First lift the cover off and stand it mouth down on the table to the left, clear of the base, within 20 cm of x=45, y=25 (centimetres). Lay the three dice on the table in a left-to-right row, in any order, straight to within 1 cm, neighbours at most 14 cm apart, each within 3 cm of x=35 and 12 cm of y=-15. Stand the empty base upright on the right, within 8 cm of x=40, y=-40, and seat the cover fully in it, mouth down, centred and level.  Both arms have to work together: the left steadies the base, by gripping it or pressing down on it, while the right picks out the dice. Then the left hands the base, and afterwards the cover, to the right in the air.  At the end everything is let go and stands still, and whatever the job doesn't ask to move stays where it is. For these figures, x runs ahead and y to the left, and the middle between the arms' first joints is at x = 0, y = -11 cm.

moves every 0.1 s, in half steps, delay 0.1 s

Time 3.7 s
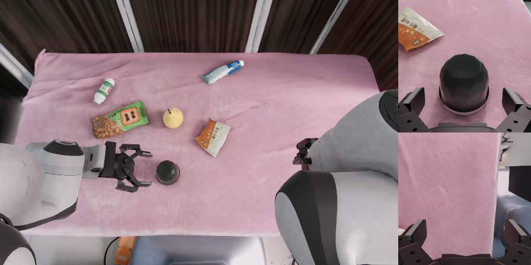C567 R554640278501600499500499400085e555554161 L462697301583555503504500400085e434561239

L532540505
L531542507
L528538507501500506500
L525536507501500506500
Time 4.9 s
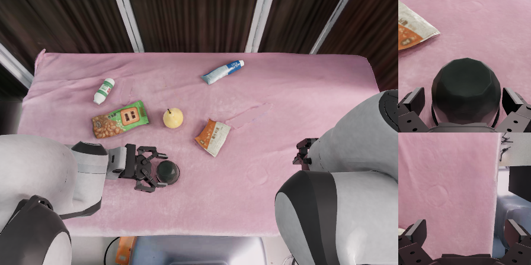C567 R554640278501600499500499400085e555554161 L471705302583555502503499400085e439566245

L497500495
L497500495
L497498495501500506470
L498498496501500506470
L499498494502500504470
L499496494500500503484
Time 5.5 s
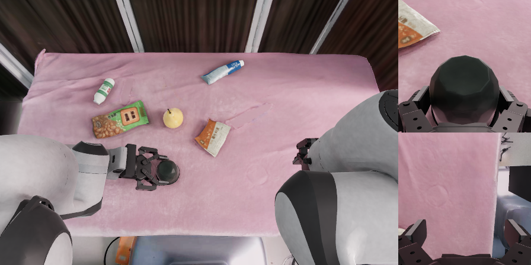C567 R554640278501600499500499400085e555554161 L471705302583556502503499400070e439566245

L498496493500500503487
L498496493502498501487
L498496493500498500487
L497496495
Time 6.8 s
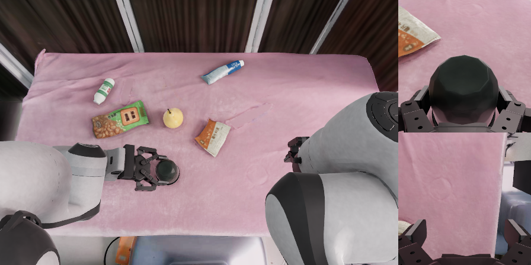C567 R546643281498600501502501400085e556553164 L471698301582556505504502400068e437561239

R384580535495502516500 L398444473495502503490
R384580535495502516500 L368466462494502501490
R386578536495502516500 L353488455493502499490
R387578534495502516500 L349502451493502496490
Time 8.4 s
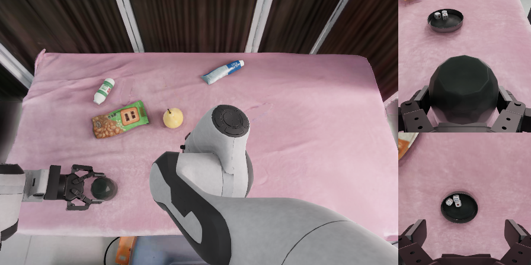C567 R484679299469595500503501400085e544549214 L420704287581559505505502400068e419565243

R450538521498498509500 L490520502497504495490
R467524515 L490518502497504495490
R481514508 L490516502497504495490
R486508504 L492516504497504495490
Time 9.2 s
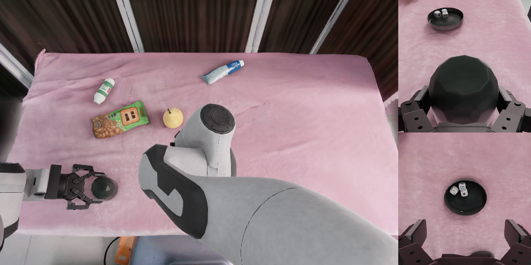C567 R479683301466594499503500400085e541552221 L420705288581558505505501400068e419566245

R495508503 L495508496
R496506502 L498502496
L498500496
L499500494
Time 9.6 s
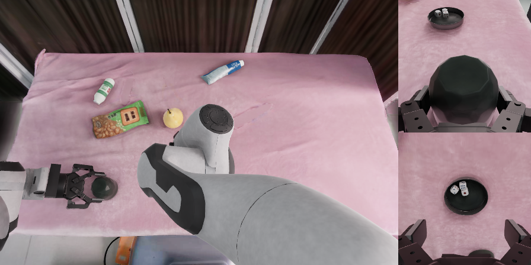C567 R478684302466594499503500400085e540552223 L419706288583556503504500400068e417569247

L499500494
L498500496
L498500496
hold
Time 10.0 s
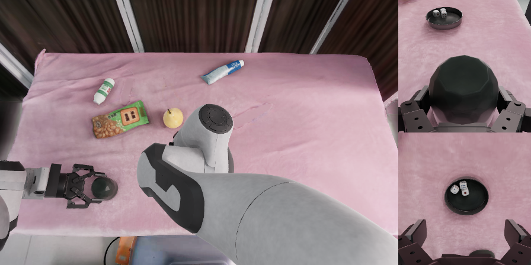C567 R478684302465594499503500400085e540553223 L419706288583556502503500400068e417569247

hold
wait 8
R501498498500498497500 L500500497500498503517
R501500498500496497500 L500500497500498503517
R500504497501490496492 L502486494500498503517
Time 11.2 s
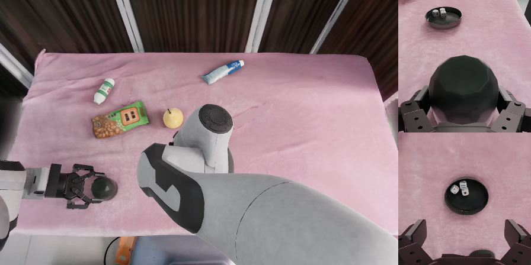C567 R477684302465594499504500400085e540553223 L419706288582557502503500400075e417569247

R498506499501486496492 L506468492499498502510
R498510499501480493485 L512438494
R497514500500476490492 L513412497
R497518500502472488484 L543394507
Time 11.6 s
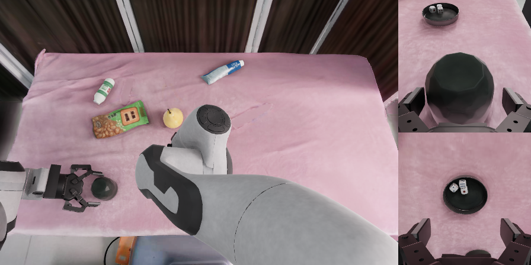C567 R477684301467594498510502401069e539553223 L418704287581558500501499400085e418566244

R495522503500468487490 L577384514
R493528505500466487482 L608406513
R494532508499466489490 L623434507
R494536508499466489482 L617464502501514496483
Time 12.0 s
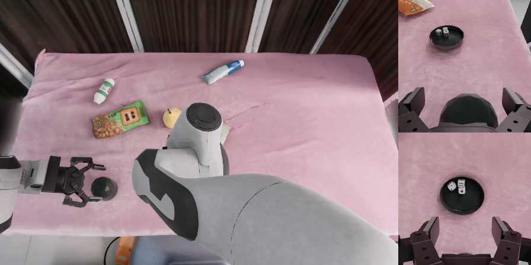C567 R475685300471596495525503403050e539553224 L428692290581559500501499400085e421559236

R495536509500466487490 L607484502499526494483
R495534509499468486484 L612498509499546494460
R495532509500470487493 L619508512498564493468
R497530510499474489488 L613518517498568493460
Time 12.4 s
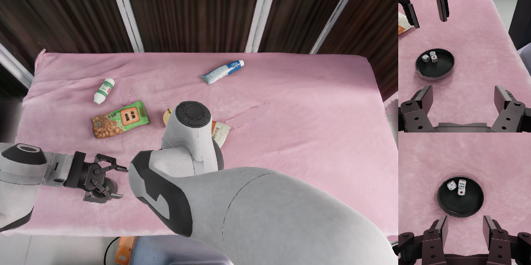C567 R474688299476597492539503408033e537554227 L445691289579559485481501402054e427558234

R500528510499476489495 L604530518495568493466
R502526510499480489492 L584548517495546493480
R504524511498484490500 L571560514494528492491
R506520512499488492500 L558566508495514491500
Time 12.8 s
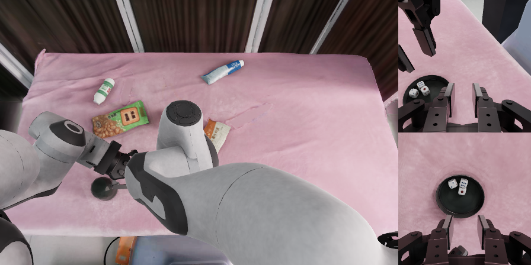C567 R473689299478597491547502412026e536555228 L458694291572559465456500410021e432562241

R508518512498492493500 L551566508496506492500
R510518510498494493500 L537546512499500492500
R510518510498494493500 L527526517499496492500
R507516511499496494500 L522508518500494490500
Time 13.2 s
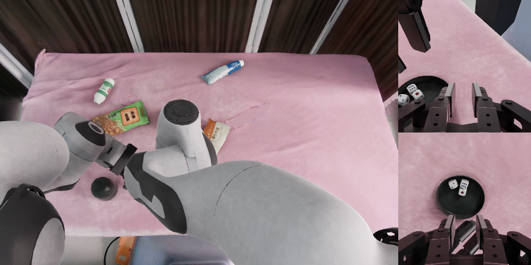C567 R473690300480598490550501413024e536556229 L464704289570558458450497413020e435568248

R502512507 L518500520502494491500
R499506504 L517496517502494491500
L517496517502494491500
R498496499 L514498511501494493500
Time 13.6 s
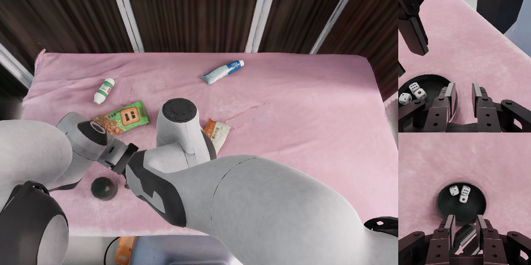C567 R474692301482598490552500414024e535557231 L465704291571558460452499412020e436569249

R500494497 L511500506499498494500
R503496497 L507500501
R503496497
R503496497
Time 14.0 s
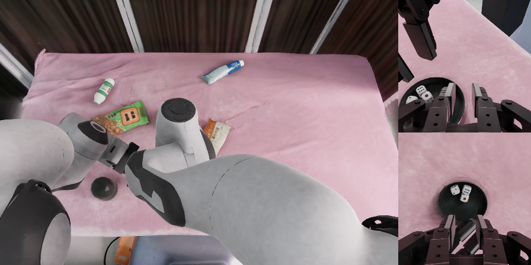C567 R473692301482598490551500414024e535557231 L466704292573556461453500412020e436570249

R503496497
R503496497
R503496497
R503496497
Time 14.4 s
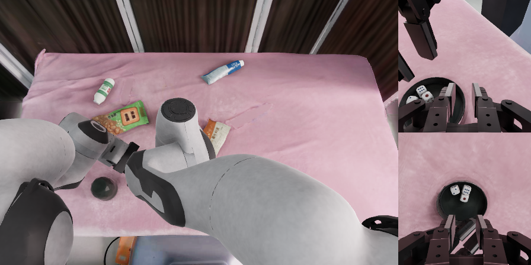C567 R473692301482598490551500414024e535557231 L466704292573556460452500412020e436570250

R503496497
R503496497
R503496497
R503496497
R504498495
R504500495
R503500497
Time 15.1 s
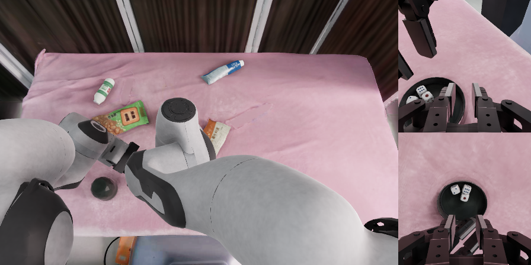C567 R474692301482598490551500414024e535557231 L466704292573556460452500412020e436570250

hold
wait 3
R497528503500498500500 L499506502
R495556506500496500500 L499512502
R489578504 L499518504
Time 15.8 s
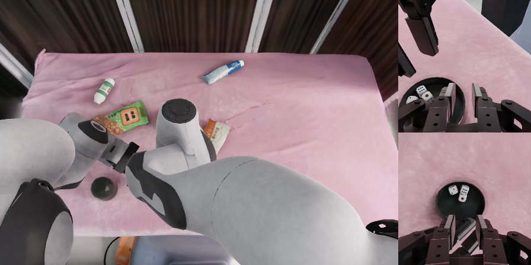C567 R474692300483598490551500414024e535558232 L466704292573556460452500412020e436570250

R481594505500494500500 L499524504
R479580506 L498528506
R480558509 L499530507
R480534515 L500530510
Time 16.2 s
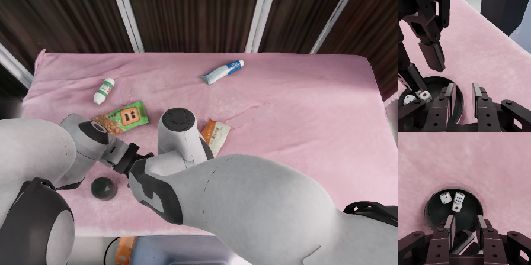C567 R474702298484598488552498414024e533560235 L466705291573556460452499412020e436571251

R482516519502496504500 L500526510
R485510516 L501518508
R490508510 L502510504
R495508503 L501508506
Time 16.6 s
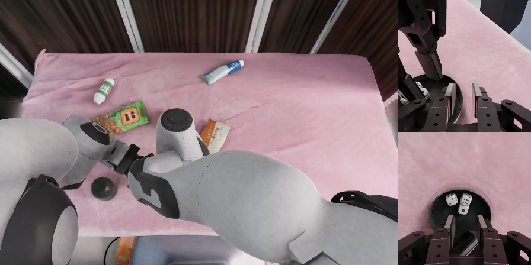C567 R472703300483598489553500415024e531562238 L466707291573556460452499412020e436572251

R498506499 L501508506
R501504498 L501508506
L501508506
L501508506
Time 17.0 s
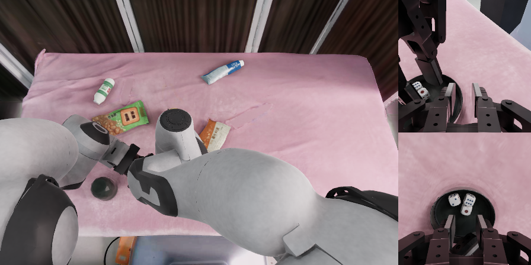C567 R472705301483598489554500416024e531563239 L466707291573556460452499412020e436572251

R501496498 L501508506
L502508504501498498487
L500506503501498498487
L500506500500498500487
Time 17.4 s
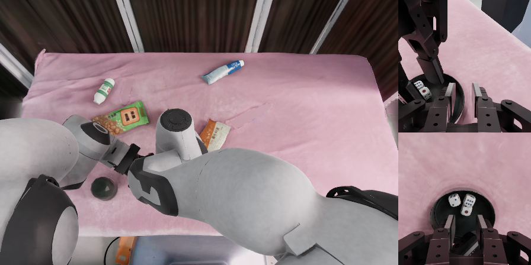C567 R472705301483598489553500415024e531563239 L466707292573556461452500412009e436572252

L497504500
hold
hold
hold
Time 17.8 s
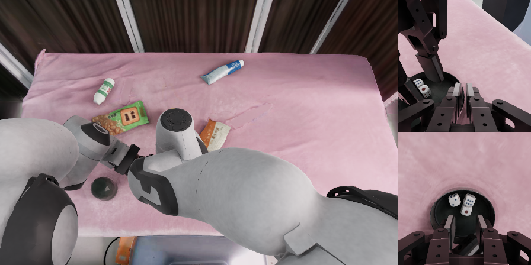C567 R472704301483598489553500415024e531563239 L466708292573556461453500412007e436572252

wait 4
L500500500500500500493
L500500500500500500493
L500500500500500500493
hold
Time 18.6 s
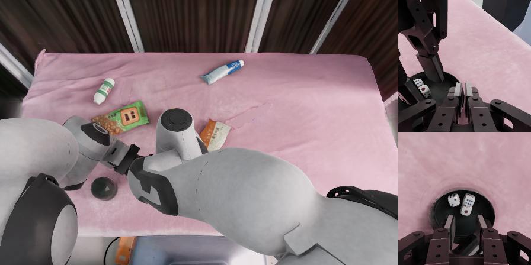C567 R472704301483598489553500415024e531563239 L466708292573556461453500412004e436572252

hold
hold
R503500497
R503500497
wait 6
R499508502
R498514506
R496520507
R495526509
R495532509
R494536511
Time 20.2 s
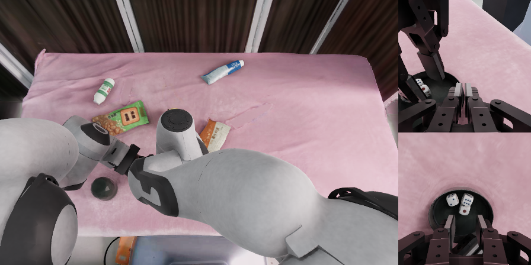C567 R472704300483598489553500415024e531563239 L466708292573556461453500412004e436572252

R494538511
R493536512
R495526509
R496516507
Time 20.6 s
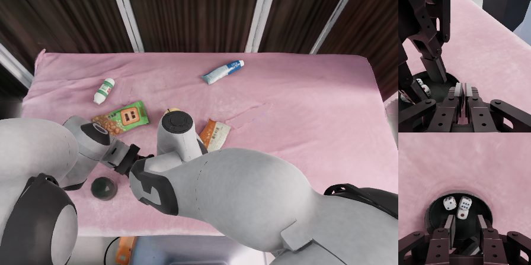C567 R472707300483598488553499415024e531564240 L466708292573556461453500412004e436572252

R496512507
R496512507
R496512507
R496512507
R496512507
R496512507
R496512505500502500476
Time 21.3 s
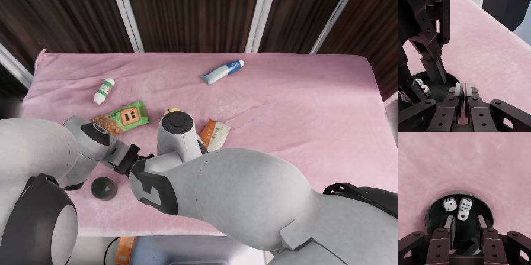C567 R472707300483598489553500415024e531564240 L466708292573556461453500412004e436572252

R496512505500502500476
R496508505500500500478
R496504505500500500492
R496504505500500500491
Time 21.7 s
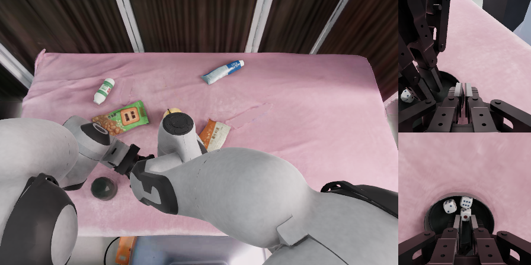C567 R472708300483598489553500415009e530564241 L466708292573556461453500412004e436572252

R496504505500500500491
R497504503
R499504502
hold
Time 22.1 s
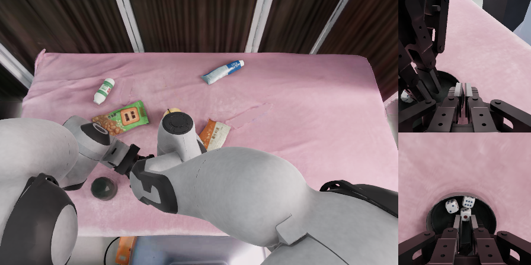C567 R472708301483598489553500415009e530565241 L466708292573556461453500412004e436572252

hold
R501492496
R504480493
R504454493
R504428493
R538424463500506500491
R574424434498510499491
R614450402498524499491
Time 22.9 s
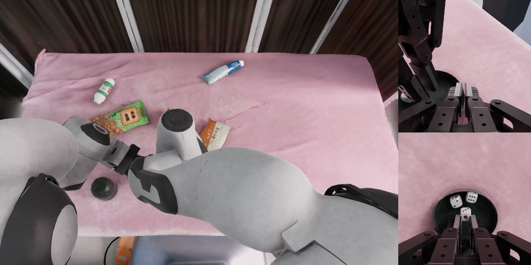C567 R472704301482598490552501415009e532563238 L466708292573556461453500412004e436572252

R640472376498534499491
R629496386501528498491
R609512401503516497491
R571516432503506497491
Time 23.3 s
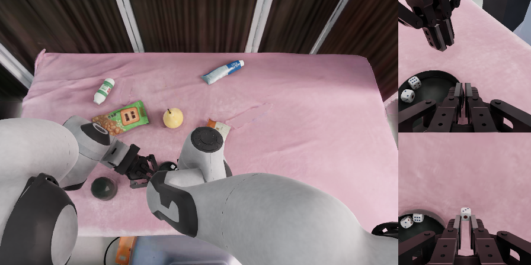C567 R488704288480597490539499408009e537556230 L466708292573556461453500412004e436572252

R540514458
R522508476
R511508486
R509506489
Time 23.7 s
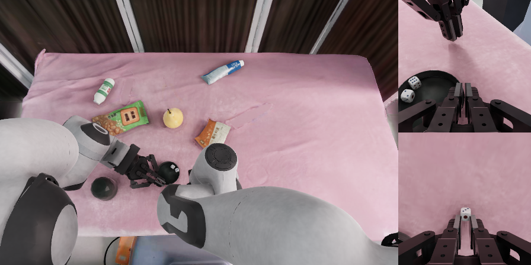C567 R494708282481598492537499407009e538555229 L466708292573556461453500412004e436572252

R509508489
R506504492
R503500497
R503496497
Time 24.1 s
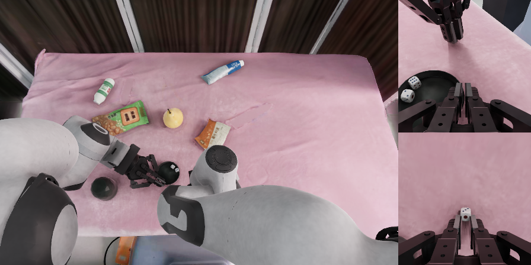C567 R494709282481598492537499407009e538556230 L466708292573556461453500412004e436572252

R503496497
R503496497
R503496497
R503496497
R503496497
R503496497502500501516
R503496497501500498516
R503498497501500498516
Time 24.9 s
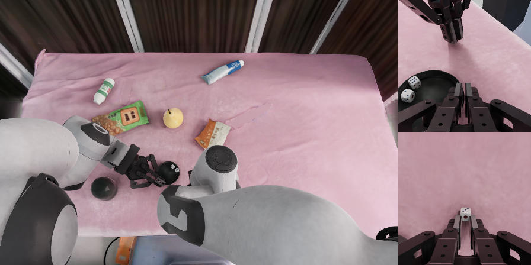C567 R494709282480598492537500407020e538556230 L466708292573556461453500412004e436572252

R504498495501500498506
R504498495
R504498495
R501496496
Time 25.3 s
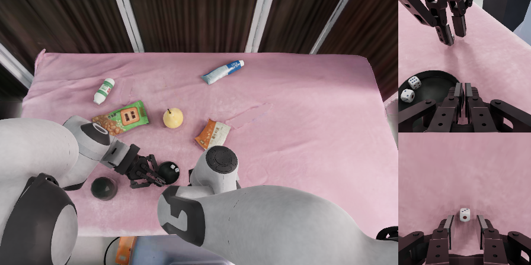C567 R494709282481598492537500407025e538556230 L466708292573556461453500412004e436572252

R500496497
R498494499
R498494499
R498494499
R498494499
R500496500
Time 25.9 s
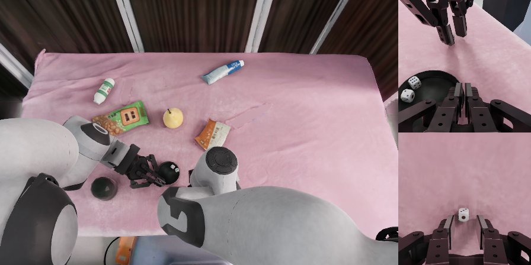C567 R494709282481598492538500407025e538556229 L466708292573556461453500412004e436572252

R504482495
R506466492
R486440511
R463418529
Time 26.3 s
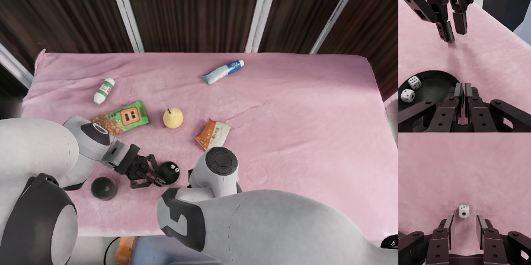C567 R494707282481598493537501407025e538555227 L466708292573556461453500412004e436572252

R442436571492508519485
R431466606484514541485
R434500619480518550477
R441530623478516552490
